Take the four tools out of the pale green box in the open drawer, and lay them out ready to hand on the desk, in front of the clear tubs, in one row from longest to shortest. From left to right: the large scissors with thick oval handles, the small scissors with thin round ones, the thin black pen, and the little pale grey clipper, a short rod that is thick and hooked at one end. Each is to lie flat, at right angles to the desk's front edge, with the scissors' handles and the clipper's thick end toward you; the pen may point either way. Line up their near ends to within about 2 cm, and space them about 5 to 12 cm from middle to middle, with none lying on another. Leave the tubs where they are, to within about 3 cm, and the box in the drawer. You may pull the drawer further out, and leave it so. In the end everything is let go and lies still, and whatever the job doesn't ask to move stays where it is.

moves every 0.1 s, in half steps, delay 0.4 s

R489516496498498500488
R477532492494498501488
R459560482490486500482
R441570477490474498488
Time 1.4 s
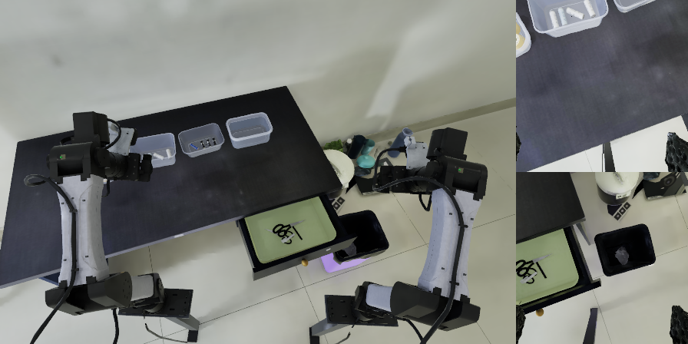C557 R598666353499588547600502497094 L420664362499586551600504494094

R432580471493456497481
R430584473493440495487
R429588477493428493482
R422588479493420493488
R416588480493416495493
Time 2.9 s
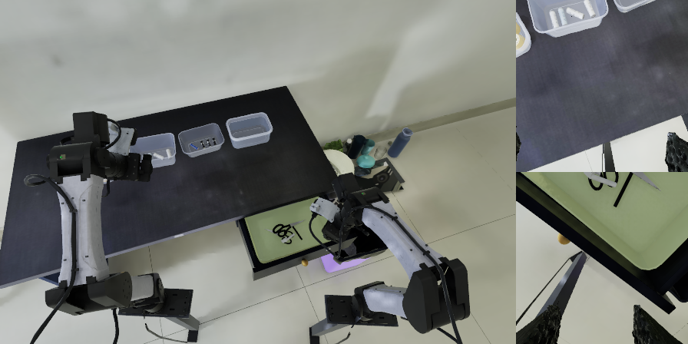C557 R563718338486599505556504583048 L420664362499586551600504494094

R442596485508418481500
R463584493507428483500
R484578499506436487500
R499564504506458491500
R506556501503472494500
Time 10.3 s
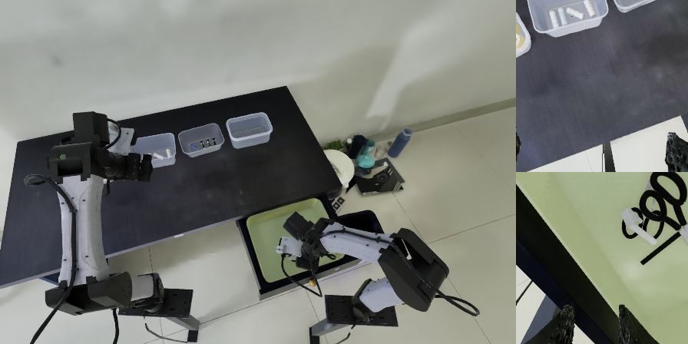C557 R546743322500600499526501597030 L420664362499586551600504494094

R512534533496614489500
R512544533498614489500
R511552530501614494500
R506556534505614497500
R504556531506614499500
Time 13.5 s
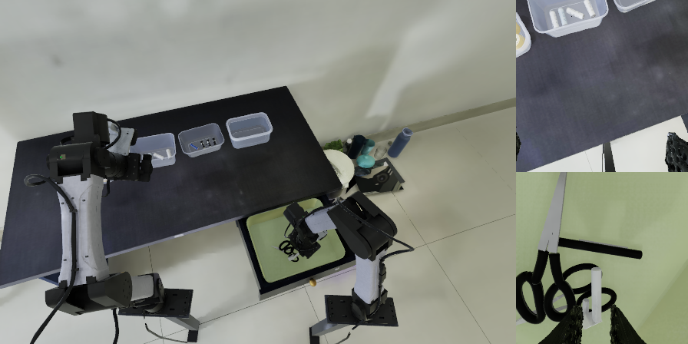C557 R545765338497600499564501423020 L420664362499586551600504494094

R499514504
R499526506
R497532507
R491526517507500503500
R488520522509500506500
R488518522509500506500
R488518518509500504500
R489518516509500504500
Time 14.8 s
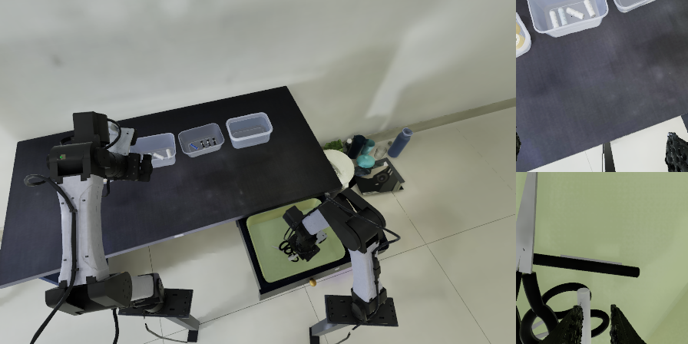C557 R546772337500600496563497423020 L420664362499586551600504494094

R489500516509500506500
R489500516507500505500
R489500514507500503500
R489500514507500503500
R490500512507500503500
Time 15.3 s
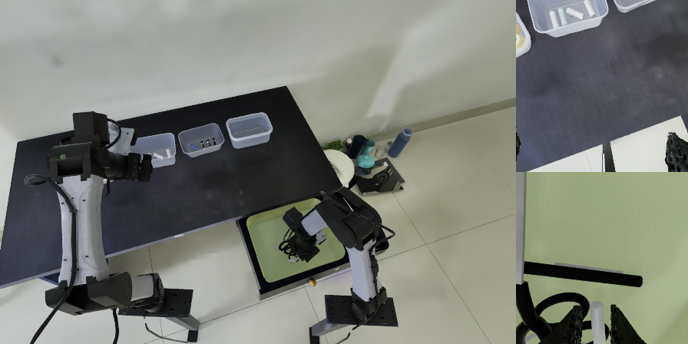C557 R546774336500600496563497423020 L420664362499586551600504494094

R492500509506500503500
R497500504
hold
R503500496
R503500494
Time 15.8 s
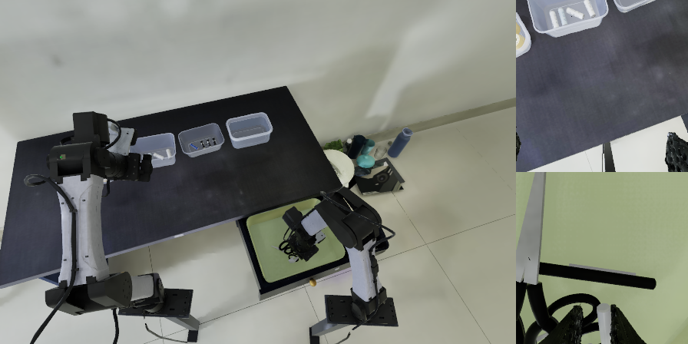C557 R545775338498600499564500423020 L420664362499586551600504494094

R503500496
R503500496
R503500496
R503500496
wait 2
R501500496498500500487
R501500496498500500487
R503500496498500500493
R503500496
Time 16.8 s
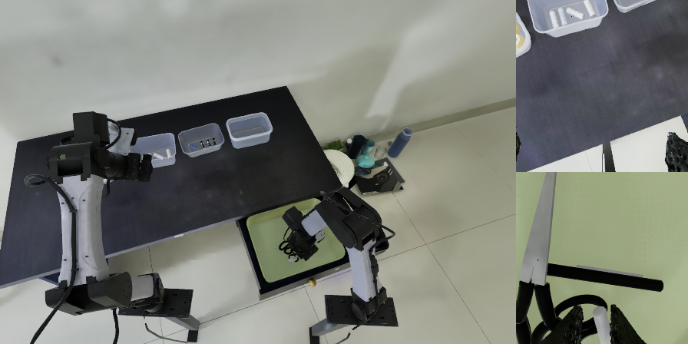C557 R545775339497600500564502423020 L420664362499586551600504494094

R503500496
R501500496
R501482496
R501464496
R501442496
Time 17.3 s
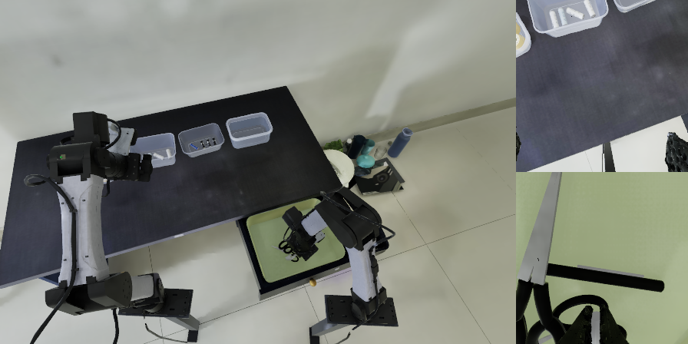C557 R545775339497600500564502423008 L420664362499586551600504494094

R495422503
R492434511
R492458511
R494478509
R492484513
R489484516506500503500
R487484518507498503500
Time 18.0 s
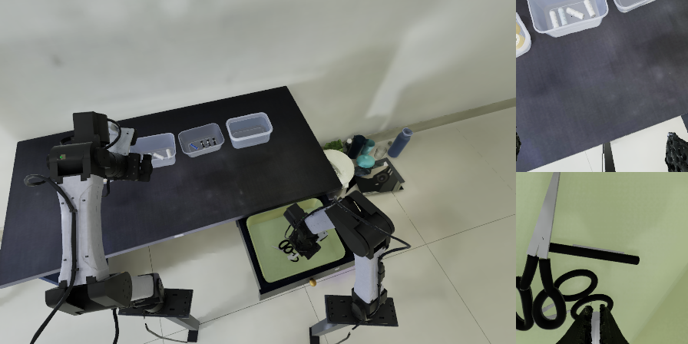C557 R546767337498600498563500423008 L420664362499586551600504494094

R486484520507500503500
R488486520507500503500
R490488519506500503500
R494494509
hold
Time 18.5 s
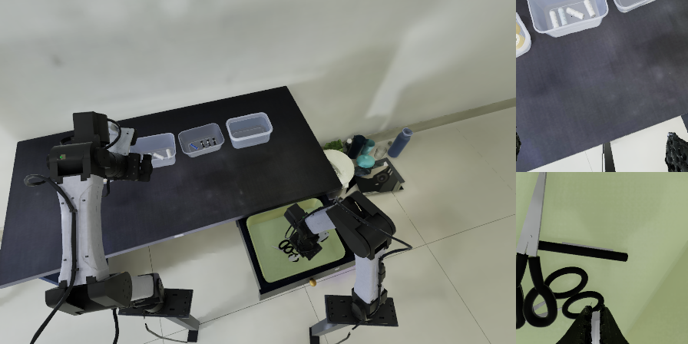C557 R547766336500600497563498423008 L420664362499586551600504494094

hold
hold
R494482513504498503500
R487462526507498503500
R476424554517486509500
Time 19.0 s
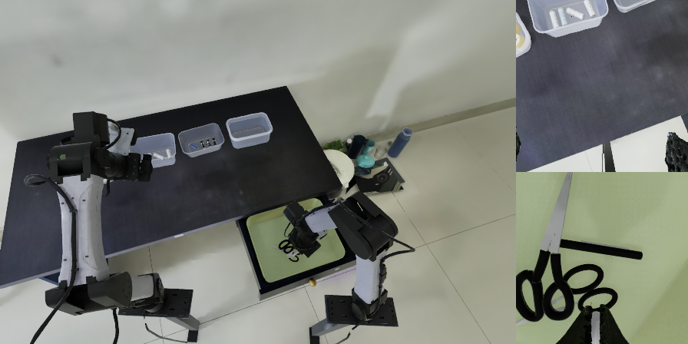C557 R545765338498600499563501423008 L420664362499586551600504494094

R466398573522476510500
R466382585522458512500
R468380586520446512500
R469390588516436513500
R466398585514430515500
R455420591508422520500
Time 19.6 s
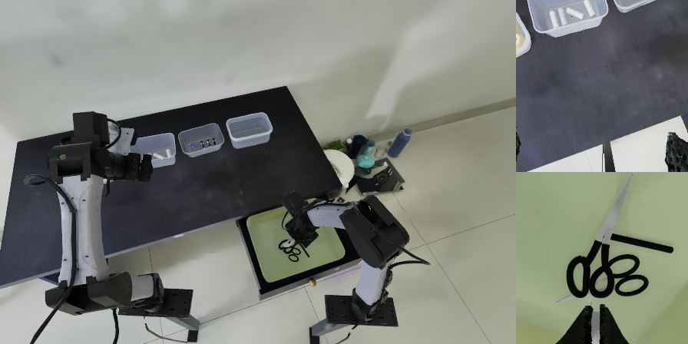C557 R541755346493600507566510425007 L420664362499586551600504494094

R445442598504418523500
R441492601498410524500
R440530595494406523500
R443554575493402525500
R446556559493400527500
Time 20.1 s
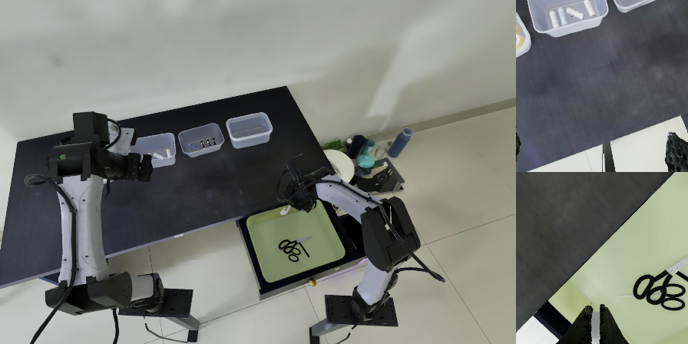C557 R534728368480596521583528452008 L420664362499586551600504494094

R455554532494410531500
R463552513494422531500
R474554489491442525500
R479556484492458521500
R481552484493472517500
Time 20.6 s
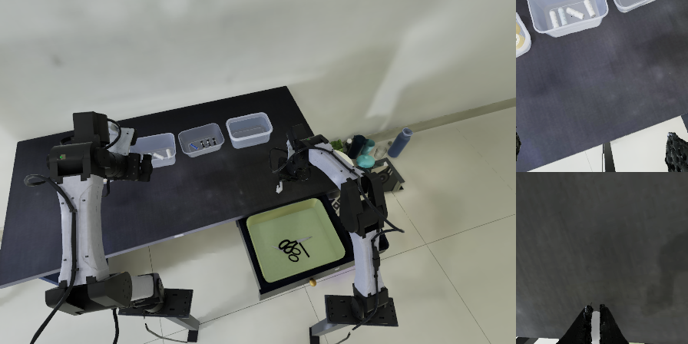C557 R527727391462592508592538497008 L420664362499586551600504494094

R483548491493482515500
R485544495494488513500
R487540495494492513500
R486538497494494511500
R486538497494494511500
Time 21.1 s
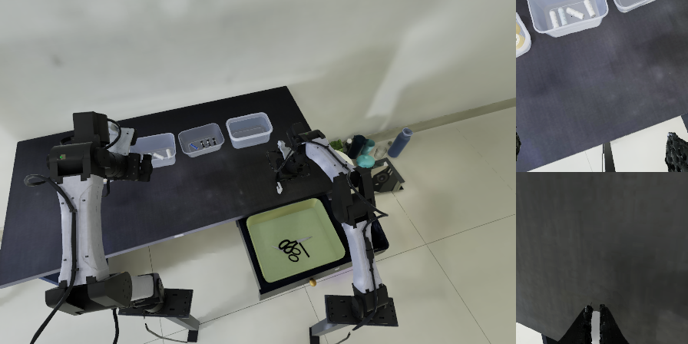C557 R524732394454589494585546526008 L420664362499586551600504494094

R486538497492494511500
R486538497494494511500
R488532498494496511500
R491516502498498510500
R493504503501498506500
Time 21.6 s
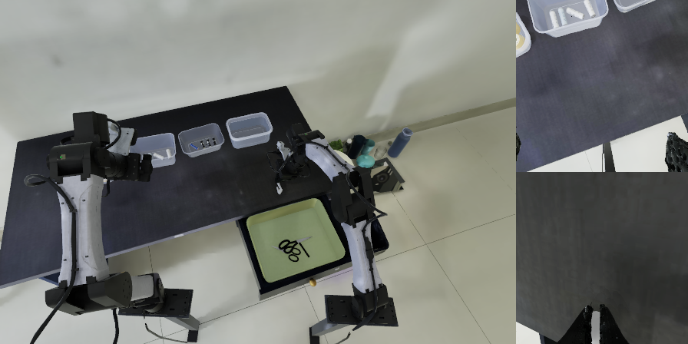C557 R524733393454588492584546527008 L420664362499586551600504494094

R497502504
hold
R500504498
R500504498
hold
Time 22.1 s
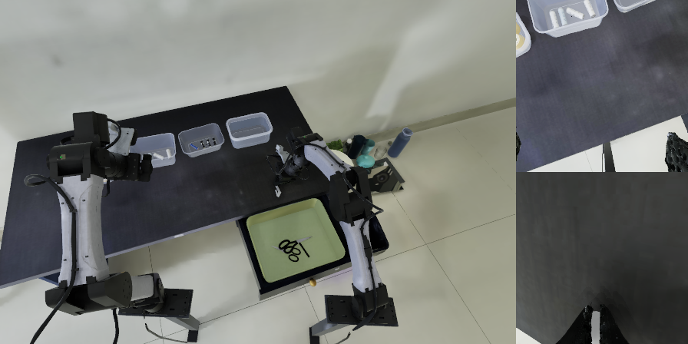C557 R523737393450586489582551527007 L420664362499586551600504494094

R500504498
R500504498
hold
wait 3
R500500498500500500520
R500500498500500500520
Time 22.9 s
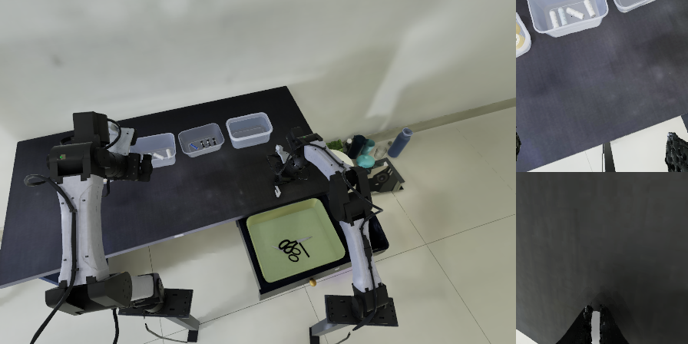C557 R522738393450586488581551528007 L420664362499586551600504494094

R502500498500500500513
R508504501501502494500
R510506502501502494500
R508506501501502494500
R512494502501502494500
R513484505501502494500
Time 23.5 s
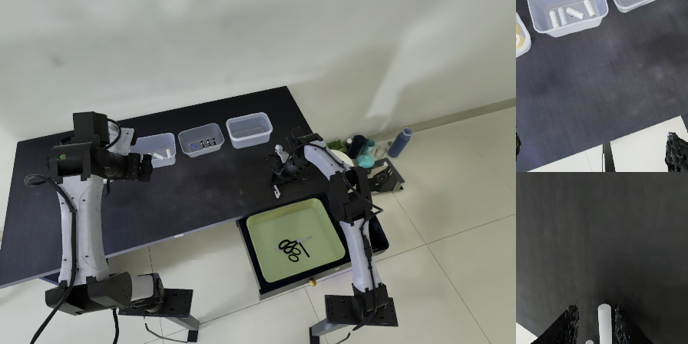C557 R521737393448584488580554528026 L420664362499586551600504494094

R517464507501502494500
R520446512503502494500
R522430512506502491500
R521426506508502487500
R522436471512508478500
R521442443518514471500
R521442410522538468500
R505436407532558471500
R498454410535576476513
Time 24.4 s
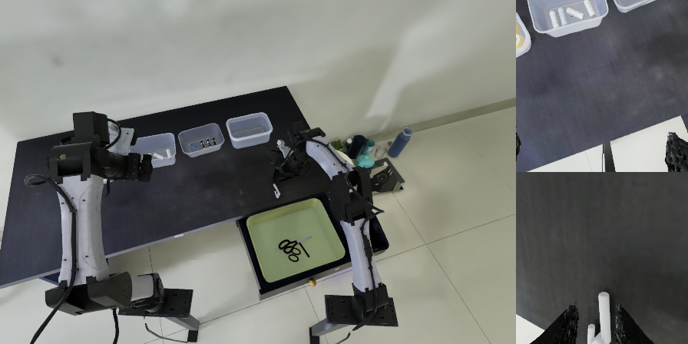C557 R523732395451586490582550528026 L420664362499586551600504494094

R501476419534588480513
R503508427532594484520
R505528430529596485513
R500544443527598485519
R498554457527598485513
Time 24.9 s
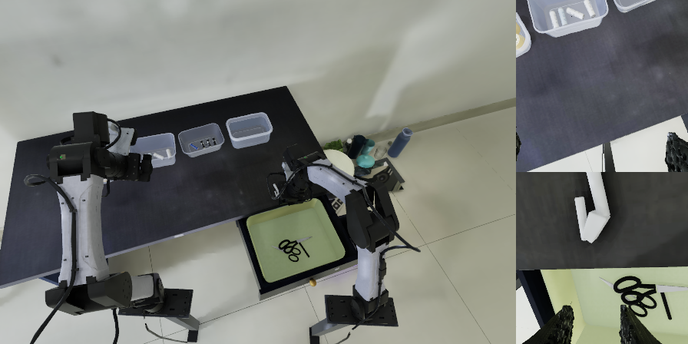C557 R529731366473596499596527508035 L420664362499586551600504494094

R495566481524602482520
R497584493517606477513
R505596505504610470507
R505584515498608467500
R501552525499596473500
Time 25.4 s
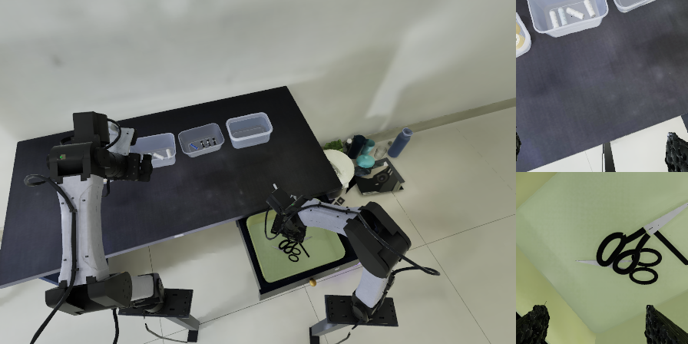C557 R530744346493599512594510468063 L420664362499586551600504494094

R511532516497582475500
R524508500496556479500
R527494495497536483500
R524484492496520487500
R517482495498512489500
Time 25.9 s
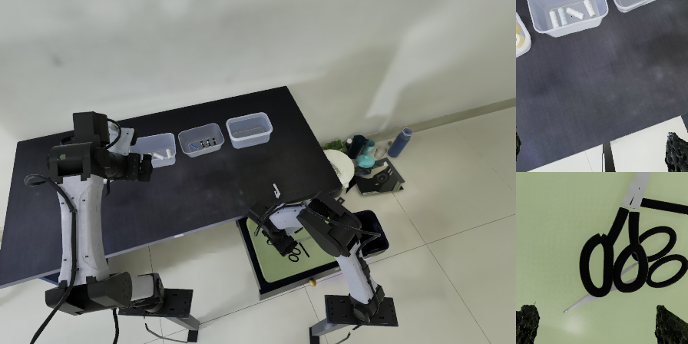C557 R527766345518598506558494419076 L420664362499586551600504494094

R514484499498510491500
R512484500500508492500
R512486500499506494500
R511490498499502494500
R508492500
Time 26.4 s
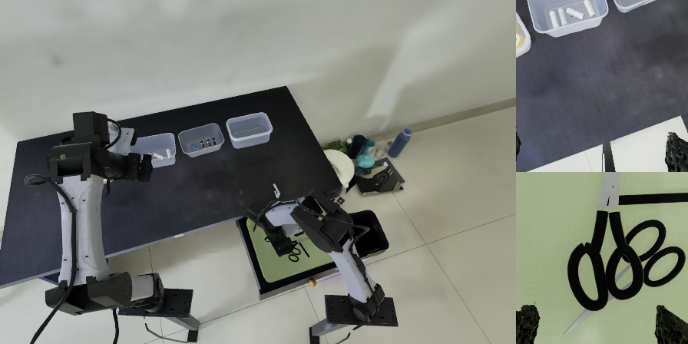C557 R528768345524597501544490411076 L420664362499586551600504494094

R504494503
R501496504
R499498504
hold
hold
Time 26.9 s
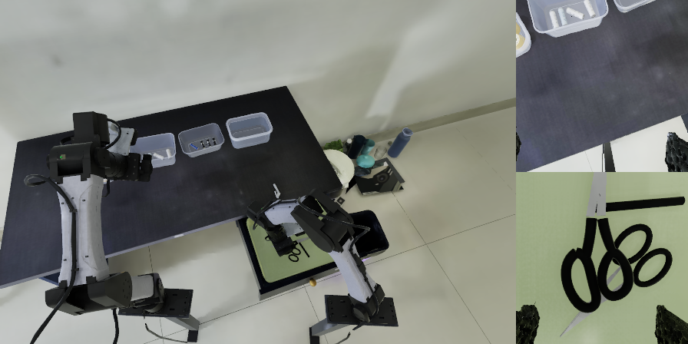C557 R530767344526596499540488409076 L420664362499586551600504494094

hold
R504514501502500502500
R508526501504500503500
R512536502
R513538498504498503500
R513540498
R511540496
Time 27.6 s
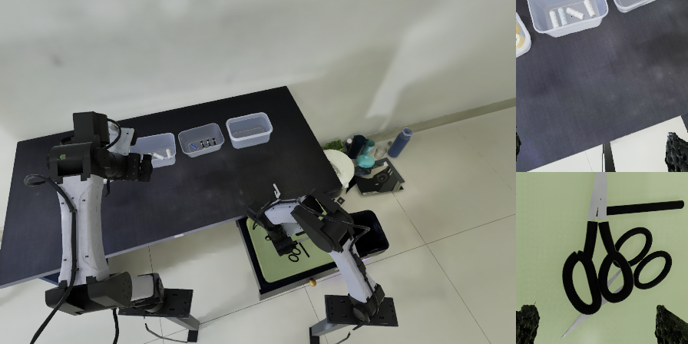C557 R530766345527596500540489409076 L420664362499586551600504494094

R511540496
R511540496
R509534496
R509534494
R509534494
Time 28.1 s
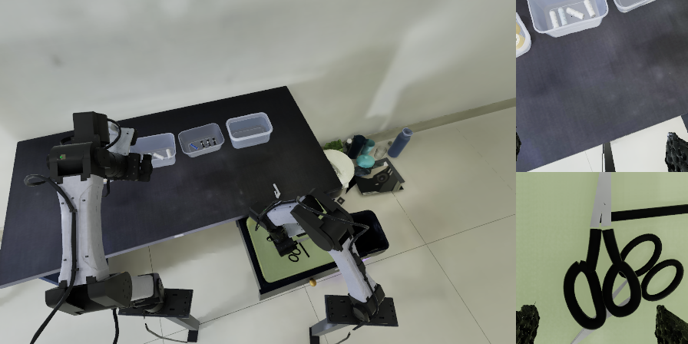C557 R531770346526597502540491409076 L420664362499586551600504494094

R512532492
R512528492
R510522492
R510520492
R510520492
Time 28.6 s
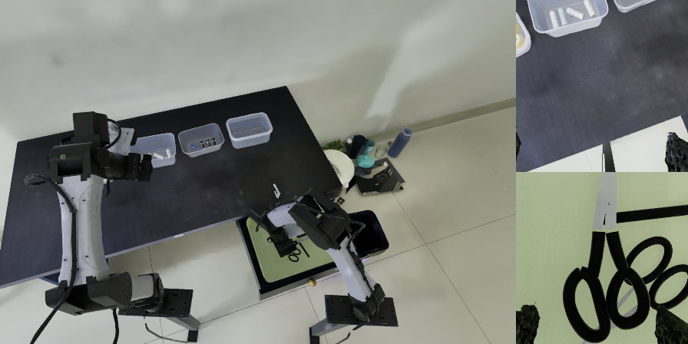C557 R532772346525597502539492408076 L420664362499586551600504494094

R510520492
R507518493
R503510496
R503510496
R503510496
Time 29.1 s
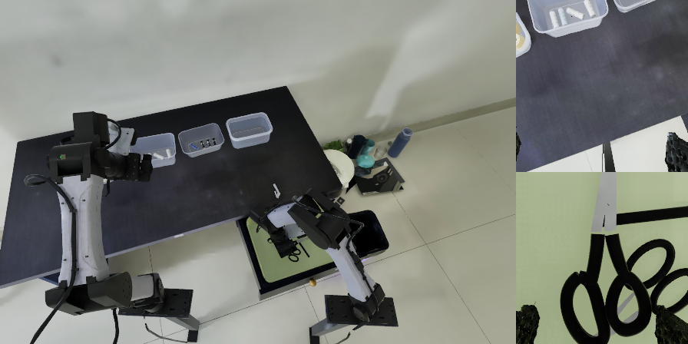C557 R532774346525597502540492409076 L420664362499586551600504494094

R503510496
R503510496
R503510496
R503510496
R503510496
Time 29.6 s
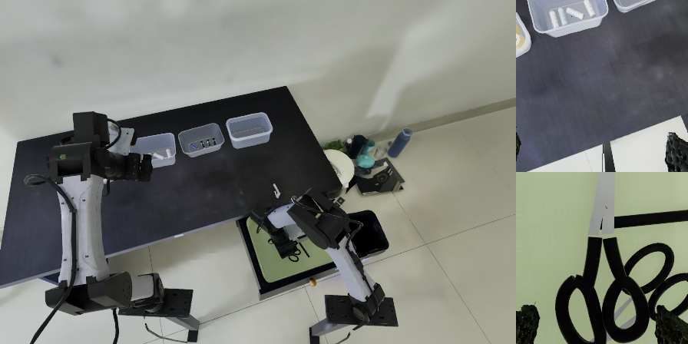C557 R533775346526597502541491409076 L420664362499586551600504494094

R503510496
R503510496
R503510496500500500474
R503510496500500500474
R506508491496502499486
R506506487496502499493
R506506489496502499493
R506506489496502499493
R506486489
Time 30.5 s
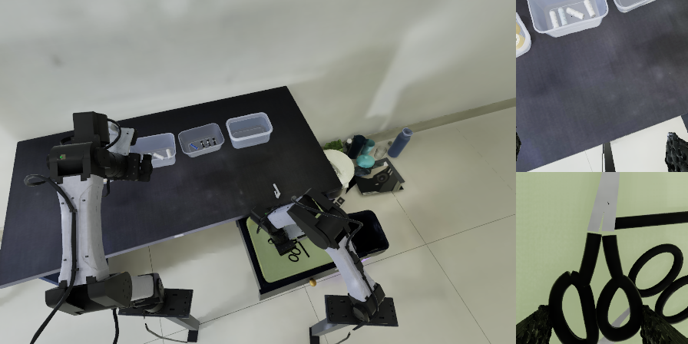C557 R532775347525597504541493409058 L420664362499586551600504494094

R506466489
R506444489
R506422489
R501424492
R489430502
R487444506
R489454504
R489456506
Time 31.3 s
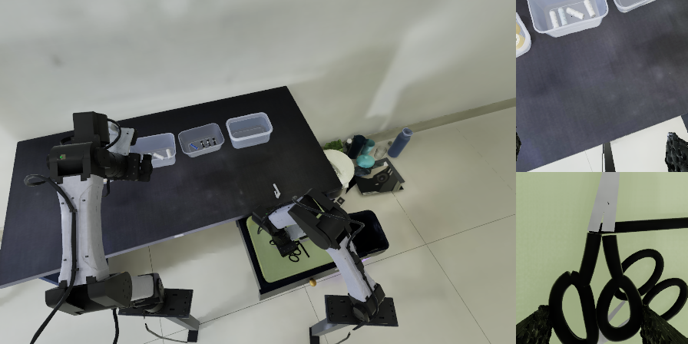C557 R534773344527596502541490409058 L420664362499586551600504494094

R487456506
R486460508503500505490
R486470508
R489484504
R489494504
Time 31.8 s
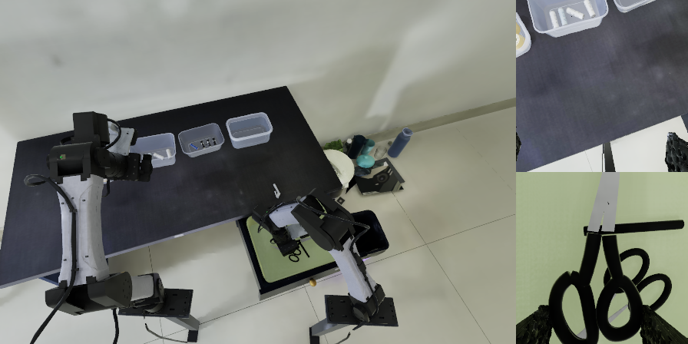C557 R535770344528596501541489409058 L420664362499586551600504494094

R489496506
R491498506
R493500503502500502504
R496500501500500502490
R498500502500500502493
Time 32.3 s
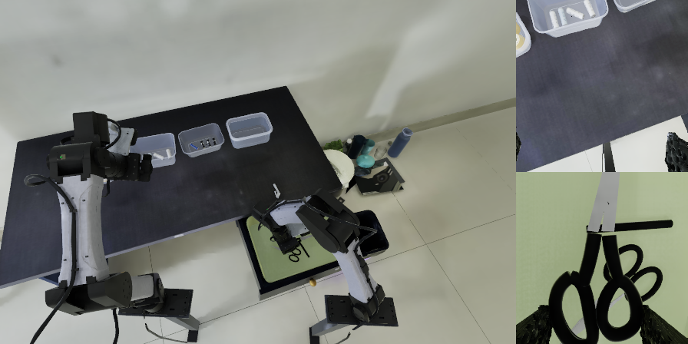C557 R534765345527596502541490409058 L420664362499586551600504494094

R484480501502500500493
R471460501504498499493
R447420502507488497490
R427388499509478494490
R417366499510464492490
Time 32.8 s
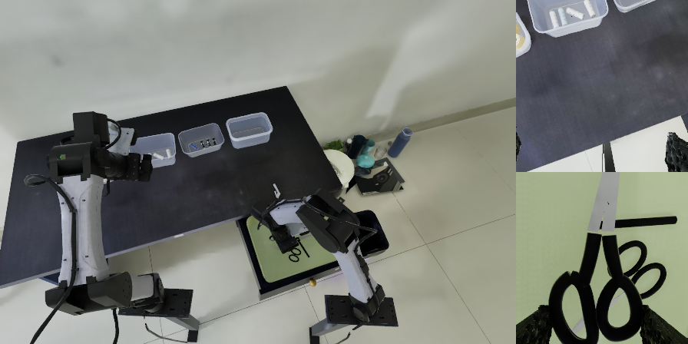C557 R533765345526596502541490409058 L420664362499586551600504494094

R423360500510454488490
R431370510507446485504
R434382518507440483500
R426410535505432485490
R421446544503424482490
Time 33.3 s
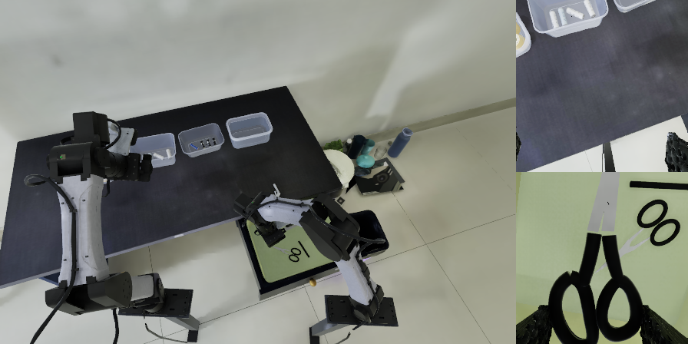C557 R516747347521597510552497415058 L420664362499586551600504494094

R419500554502414480490
R418536558500408478490
R415556563501402482504
R406558570504398489500
R413564565503398494490
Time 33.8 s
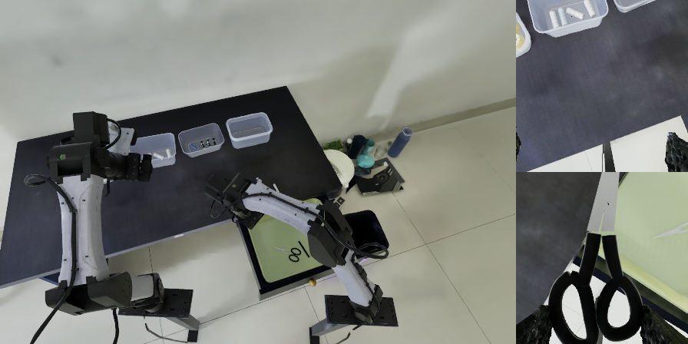C557 R494720354508597524580508440058 L420664362499586551600504494094

R414568559500398498490
R431570552500412502490
R442570548501422506490
R459572533501442506490
R465574524501456506504
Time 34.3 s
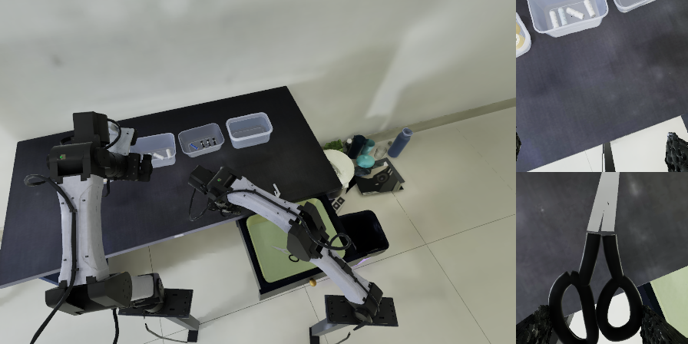C557 R478724363497596527600505494058 L420664362499586551600504494094

R470572517501472504500
R472556517505482507490
R474544522506490509490
R478540518505494507490
R476524520506496509490
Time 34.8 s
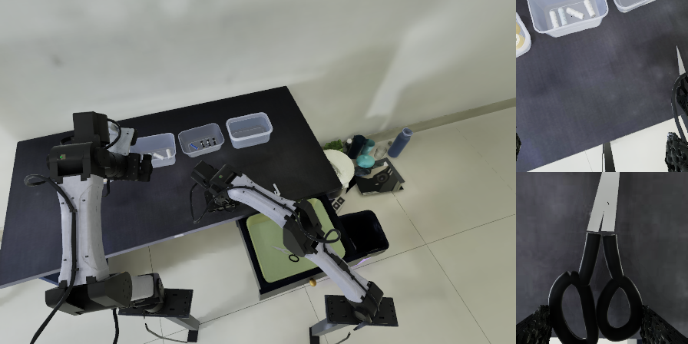C557 R474730368488597521595505529058 L420664362499586551600504494094

R476518522506496509504
R478518520506498509500
R478520518504498509490
R483520517505498507490
R487518514
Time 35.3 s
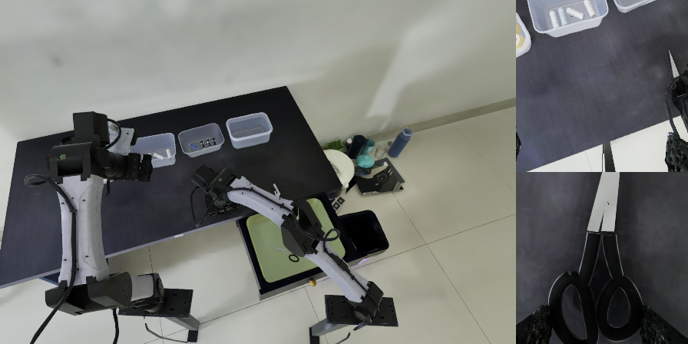C557 R473735367488597519593505535058 L420664362499586551600504494094

R492520511502500502504
R497518506500500500490
R500518502498500498493
R502516498498500498493
R502510498498500498493
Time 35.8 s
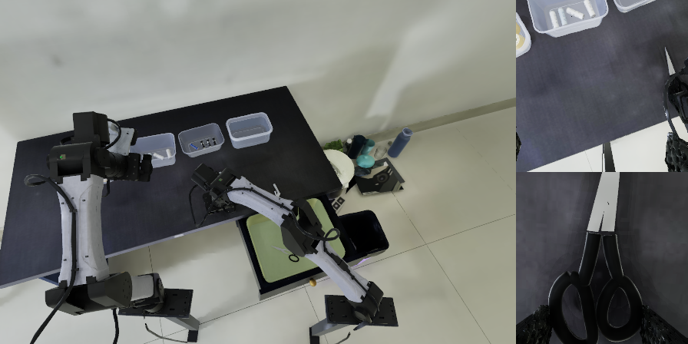C557 R471735369483596522593508537058 L420664362499586551600504494094

hold
hold
R500496500
hold
hold
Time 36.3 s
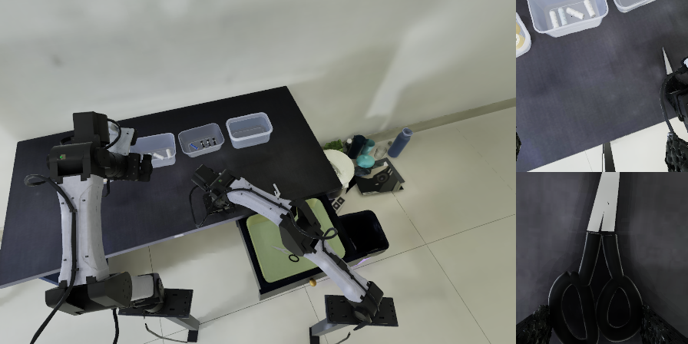C557 R471738370484596522593508537058 L420664362499586551600504494094

R500496500
hold
hold
hold
hold
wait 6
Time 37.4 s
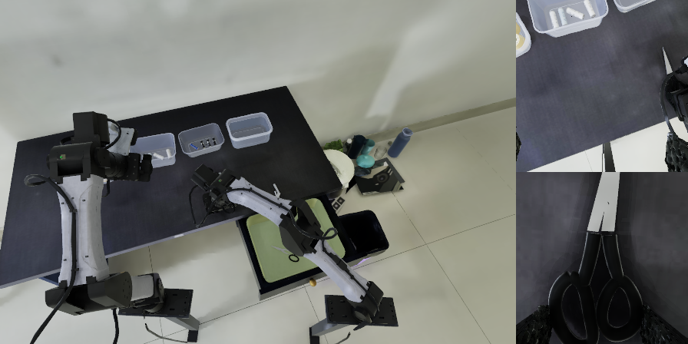C557 R470737370483596522593508537058 L420664362499586551600504494094

R500500500500500500520
R500500500500500500520
R500500500500500500514
hold
hold
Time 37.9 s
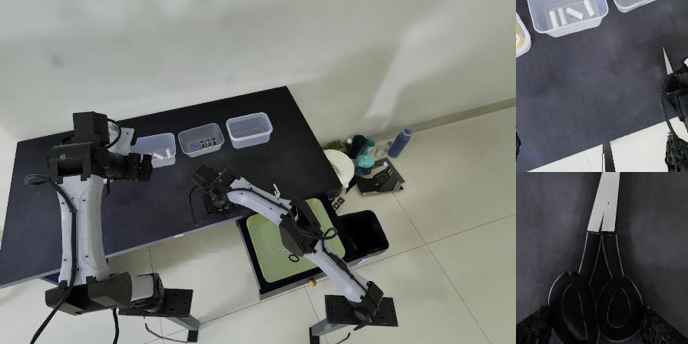C557 R471737370484596522593508537060 L420664362499586551600504494094

hold
R500490498
R500478498502500502500
R501458496
R501444494503500505500
R508428491505500505500
R512422488505500505500
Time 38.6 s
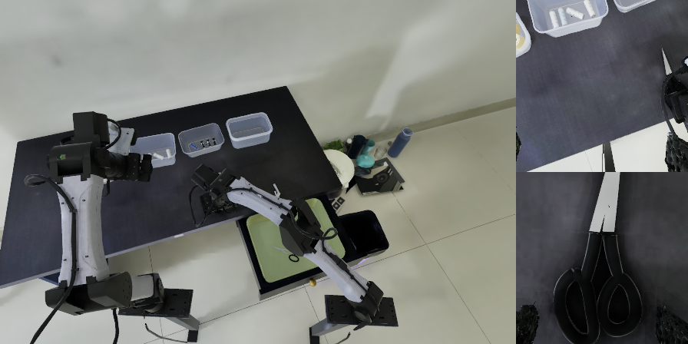C557 R471737370483596522593508537076 L420664362499586551600504494094

R548426472506502503500
R583434457506502501500
R621452439506502501489
R626458448513502508489
R629474453512500510482
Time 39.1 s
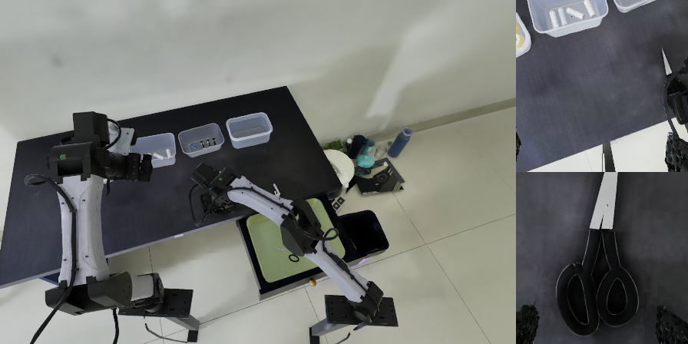C557 R472735369484597521593507537076 L420664362499586551600504494094

R627488454512500510488
R624508458507496507482
R625526454503494507487
R619548461497490506482
R616566465491486504488
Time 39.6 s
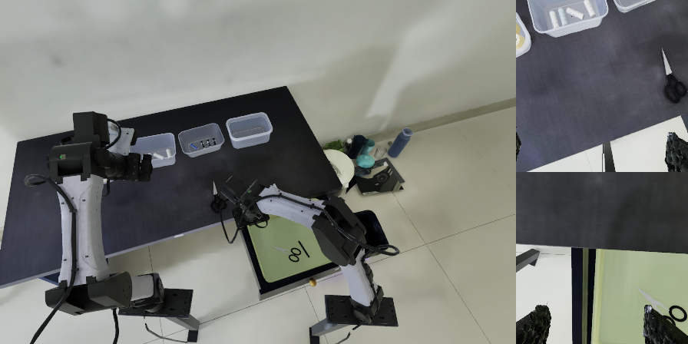C557 R502734353494599516594501535058 L420664362499586551600504494094

R611582474489482504493
R608590479489478504500
R599588482491476504500
R588586486493476503500
R561578487493476503500
